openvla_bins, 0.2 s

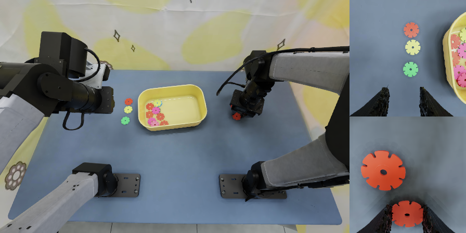R 244 -10 583, 0 47 88, 91 36 -19, 31. L -206 -38 459, 1 3 100, 100 0 -1, 32. Camera 538, -2 -44 -90

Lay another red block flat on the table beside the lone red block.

128 128 128 129 128 128 76 128 128 128 128 128 128 88
